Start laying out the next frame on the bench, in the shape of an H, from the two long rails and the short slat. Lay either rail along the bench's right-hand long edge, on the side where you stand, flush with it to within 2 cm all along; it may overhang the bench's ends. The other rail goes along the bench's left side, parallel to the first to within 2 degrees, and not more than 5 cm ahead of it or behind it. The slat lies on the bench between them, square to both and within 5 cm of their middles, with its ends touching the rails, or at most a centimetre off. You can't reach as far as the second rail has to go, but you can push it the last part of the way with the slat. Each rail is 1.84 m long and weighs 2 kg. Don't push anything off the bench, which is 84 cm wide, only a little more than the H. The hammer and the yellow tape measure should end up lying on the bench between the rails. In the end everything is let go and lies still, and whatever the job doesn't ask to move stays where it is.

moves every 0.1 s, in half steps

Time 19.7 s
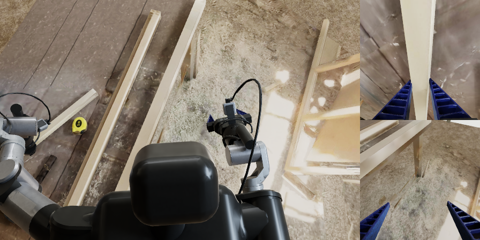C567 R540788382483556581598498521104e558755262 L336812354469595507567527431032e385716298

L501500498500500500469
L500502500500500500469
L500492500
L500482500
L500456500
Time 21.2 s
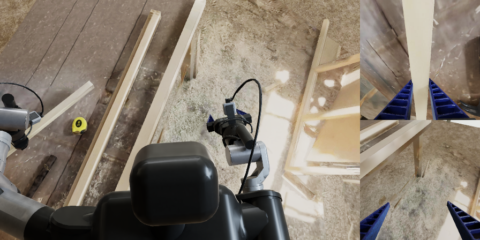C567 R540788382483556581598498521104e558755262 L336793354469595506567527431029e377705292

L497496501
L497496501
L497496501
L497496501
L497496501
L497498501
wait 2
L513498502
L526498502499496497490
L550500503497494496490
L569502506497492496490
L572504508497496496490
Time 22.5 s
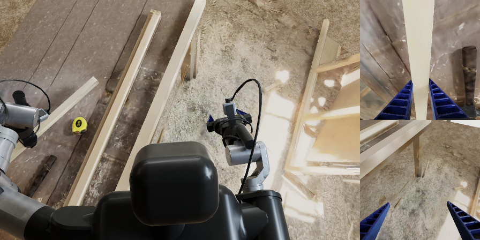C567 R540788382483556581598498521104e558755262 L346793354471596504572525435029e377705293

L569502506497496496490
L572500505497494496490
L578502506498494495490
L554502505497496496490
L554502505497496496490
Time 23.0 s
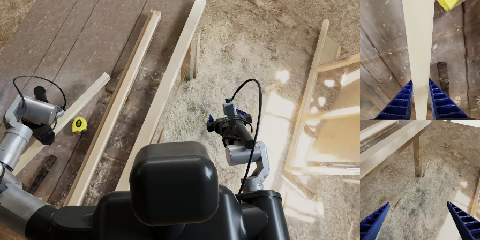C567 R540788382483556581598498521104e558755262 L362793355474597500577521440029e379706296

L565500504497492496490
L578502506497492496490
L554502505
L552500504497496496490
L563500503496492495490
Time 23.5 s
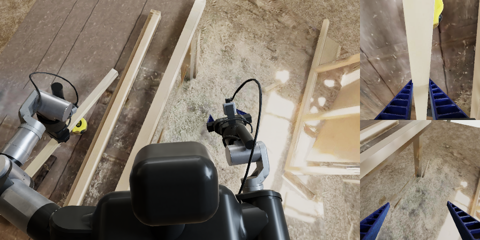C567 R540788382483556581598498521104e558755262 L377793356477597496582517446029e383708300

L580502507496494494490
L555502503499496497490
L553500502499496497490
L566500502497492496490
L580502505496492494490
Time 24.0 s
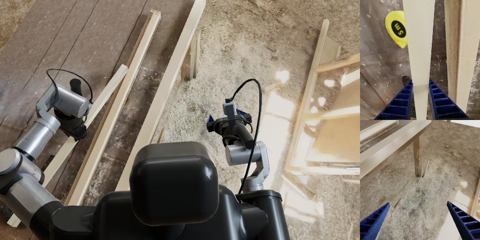C567 R540788382483556581598498521104e558755262 L394793357481598493587513452029e388711305

L555502503497496496490
L550500503496496498490e519492523
L563500503497492496490e526492529
L577500508498492495490
L553502502
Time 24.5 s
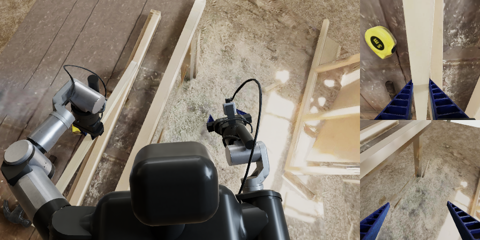C567 R540788382483556581598498521104e558755262 L409793359485598490590509457029e395711311

L554502500496496498490
L563500501496492498490
L579500504498492495490e537492528
L550500503497494496490e525486522
L549504505496496498490
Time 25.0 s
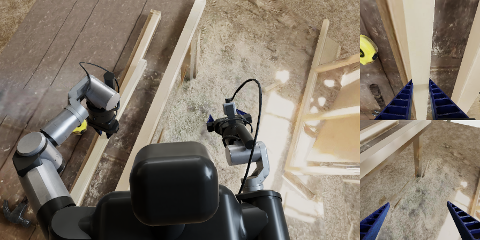C567 R540788382483556581598498521104e558755262 L424793359488598487593506463028e402711316

L562508502497492496490
L573510502498492495490
L548532502
L529550501e533512510
L513548497497498501490e526510506
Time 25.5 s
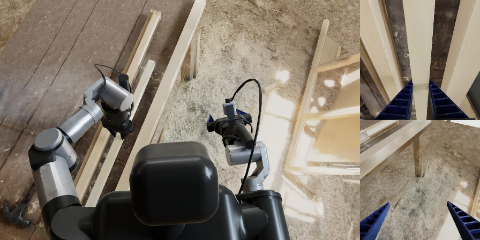C567 R540788382483556581598498521104e558755262 L436800360492599485595503468028e411714319

L504538497
L504532500
L500530496
L499526497
L501522498
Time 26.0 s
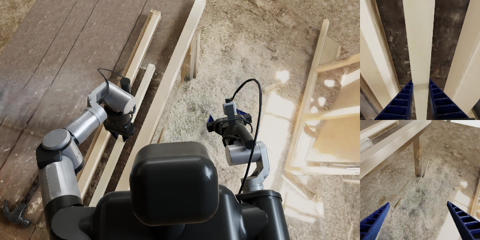C567 R540788382483556581598498521104e558755262 L436807360492598485595503469028e415717320

L502514496
L502510496
L501512498
L502514496
L502512496
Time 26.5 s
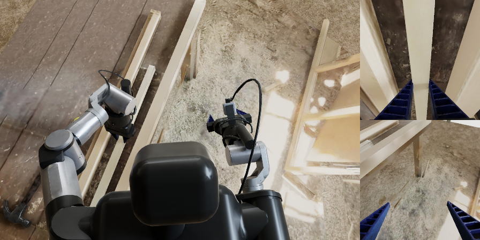C567 R540788382483556581598498521104e558755262 L436810360492598485595503469028e416718320

L502512496
L501510498
L501508498498502499523
L501504498500502500523
L504502497500500500519
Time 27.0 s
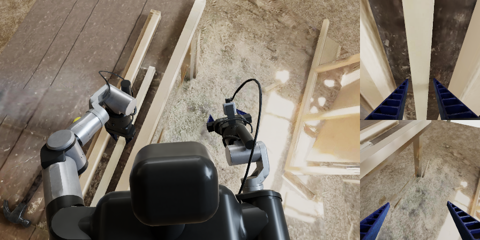C567 R540788382483556581598498521104e558755262 L436811360492598485595503468047e417718320

hold
L499502497
L501502498
L501504498
L502502496
L504502497
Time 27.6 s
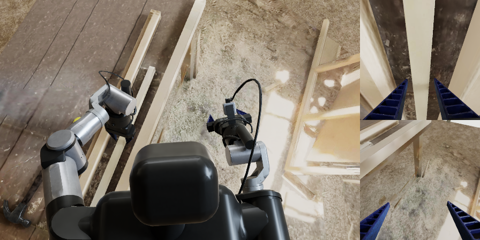C567 R540788382483556581598498521104e558755262 L436811360492598485595503468050e417718320

L502502496
L502502496
L502502496
L501502498
L499502497
L502502496
L502502496
L502502496
L501502498
L501502498
L502502496
L502502496
L502502496
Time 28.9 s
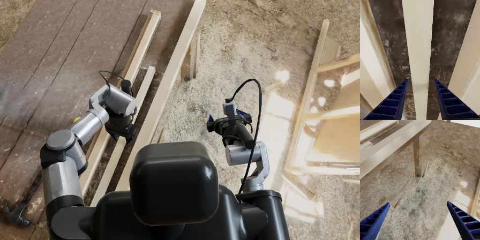C567 R540788382483556581598498521104e558755262 L436811360492598485595503468050e416718320

L502502496
L502502496
L499502497
L499504497
L500504496
L502502496
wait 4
L501490498
L501476498
L498444499
L500420500
L488426485505502498500
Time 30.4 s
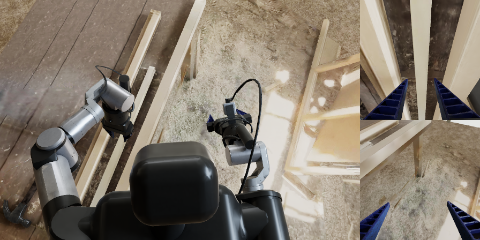C567 R540788382483556581598498521104e558755262 L435799359492598485595503469050e410714319

L477442466509502496500
L462472447507502495511
L464494443510502494510
L461506440509502496506
L461506440509502496507e429476441
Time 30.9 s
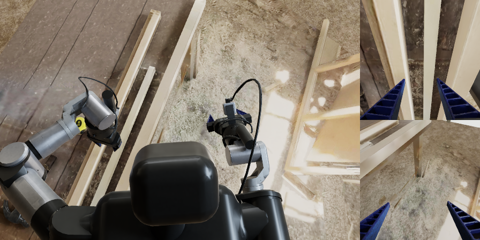C567 R540788382483556581598498521104e558755262 L425794346495600494595502469061e389709307

L460506442510500494507e433472437
L459508436509502496500
L474506458505502498500
L475506460506502496507
L466506453510500494507
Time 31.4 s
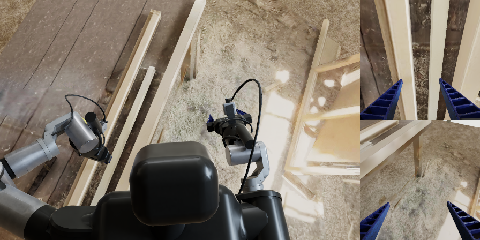C567 R540788382483556581598498521104e558755262 L416796334499600502595501469070e377702293

L455508439509498496500
L475504460
L475504460504502497500
L466506453509502496500
L457508440508500497500
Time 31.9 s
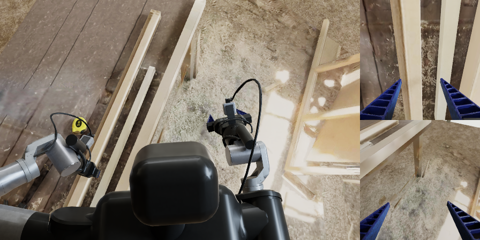C567 R540788382483556581598498521104e558755262 L407797323502600509595501469072e369693279

L474506453
L479506462504500497500
L478504469506500496500
L474506462504500497500
L482504473
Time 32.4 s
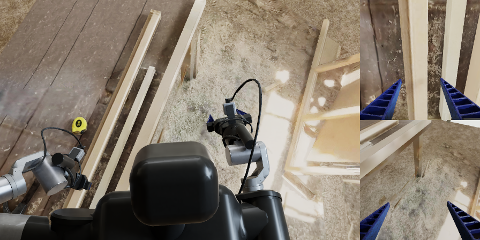C567 R540788382483556581598498521104e558755262 L402798315505599514595500469072e368684271

L485504477503500499500
L489502483
L494502486
L496502491
L494502490501500498500
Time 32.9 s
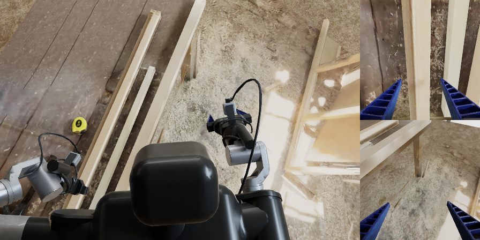C567 R540788382483556581598498521104e558755262 L399798311505599515595500469072e368680268

L493502487
L492502489
L494502490503500499500
L494502490
L497502489
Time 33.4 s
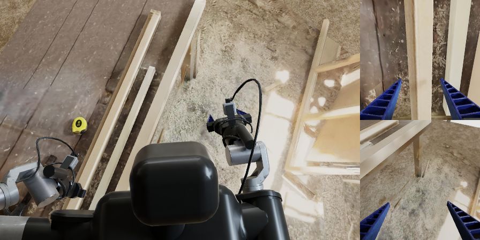C567 R540788382483556581598498521104e558755262 L398798309506598517595499469072e368678267

hold
hold
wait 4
L500508500
L500516500
L500534500
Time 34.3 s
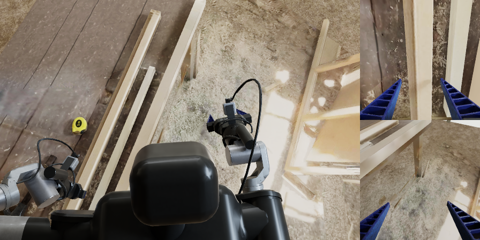C567 R540788382483556581598498521104e558755262 L397801309506598517595499469072e368680267

L500548500
L501550498
L498544499
L498532499
L498524499
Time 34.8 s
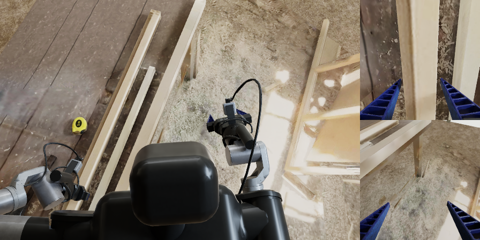C567 R540788382483556581598498521104e558755262 L397811309506598517595499469072e367689268

L500514500500500500460
L500506500500500500460
L500502500500500500460
L502502501500498500460
L502500501500498500460
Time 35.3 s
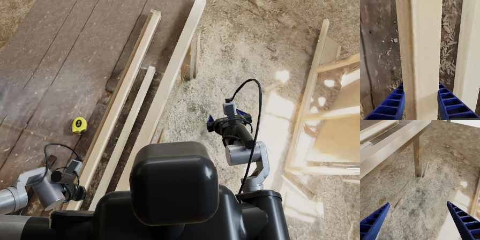C567 R540788382483556581598498521104e558755262 L397812309506598517595500469048e367690268

L503500499500500500460
L504494502
L503488504
L504476506501500498490
L500464513
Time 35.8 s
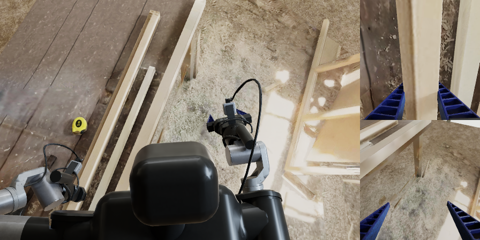C567 R540788382483556581598498521104e558755262 L397810307506599515595499470048e367688268

L501454516
L504448518505502498490
L506446519505502498490
L504446518
L503454515
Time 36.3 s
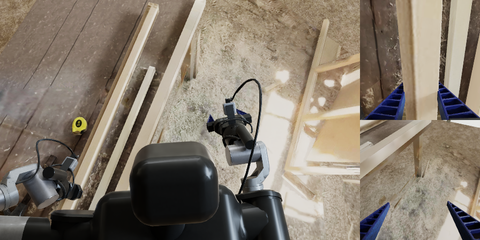C567 R540788382483556581598498521104e558755262 L397799307506599516595499470048e368678267

L502464514
L503478515
L505488516
L503492515
L502494514
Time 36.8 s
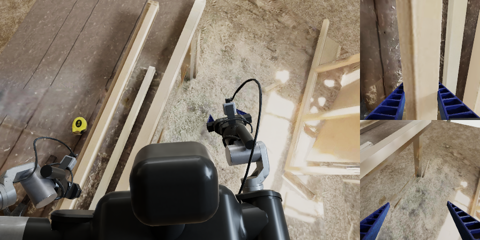C567 R540788382483556581598498521104e558755262 L397796308506599516595499470048e368675266

L502494514
L502494514
L502494514
L502494514
L501494512
L502496505
hold
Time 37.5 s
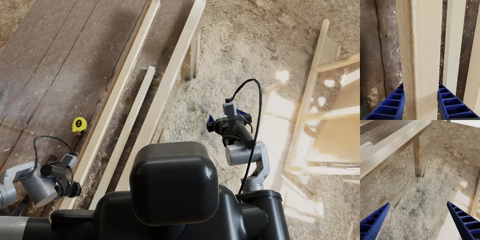C567 R540788382483556581598498521104e558755262 L398795309507598517595499469048e368675266

hold
hold
hold
L495500504
L492500507
L484500519503500504490
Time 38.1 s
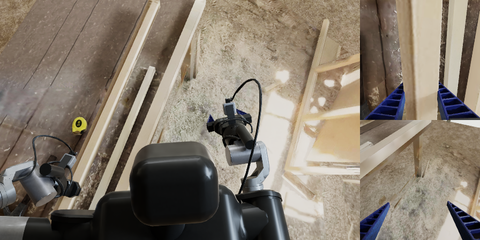C567 R540788382483556581598498521104e558755262 L397795310506598517595499469048e368675266

L479500528
L473500536503502504490
L469500538503504504490
L468498540503502504490
L467498542503500504490
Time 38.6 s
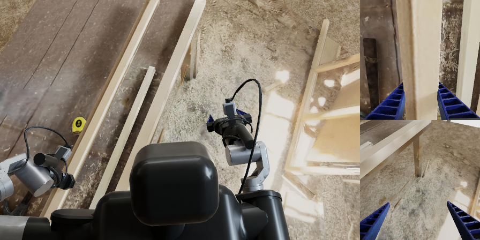C567 R540788382483556581598498521104e558755262 L390795318504598518594503466048e368677268

L466500541502500505490
L464500540504502506490
L466498541504502505490
L467498542503502504490
L467496544503502504490
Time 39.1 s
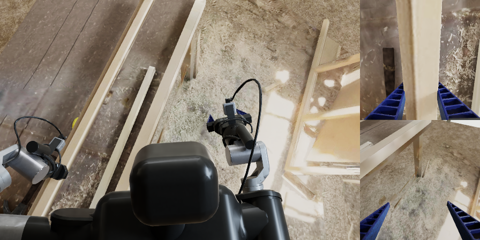C567 R540788382483556581598498521104e558755262 L382795326500598519593507464048e368680270

L463498542502502505490
L465498543504500506490
L467496544504500505490
L467496544
L463496546504502505490
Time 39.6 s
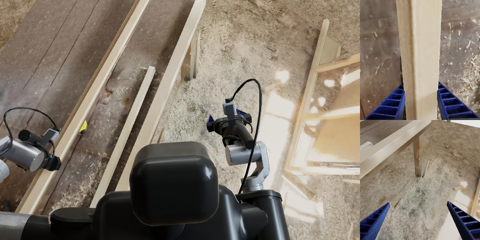C567 R540788382483556581598498521104e558755262 L373796335497598520592511462048e368684273

L464496544504502506490
L464494544504500505490
L464494544504500505490
L463494546504500505490
L464494544504502505490
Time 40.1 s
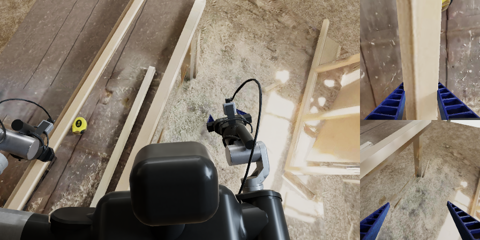C567 R540788382483556581598498521104e558755262 L365796344494597522591515461048e369689277

L464494544504502505490
L464492544504500505490
L463492546504500505490
L461492545504500505490
L461492545504500505490
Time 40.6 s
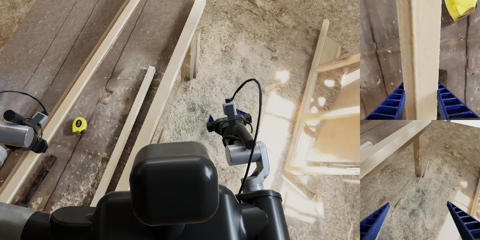C567 R540788382483556581598498521104e558755262 L357796353491597523589519458048e371695282

L464492544504500505490
L463490546504500505490
L463490546504500505490
L463492546504500505490
L466496541504500505490
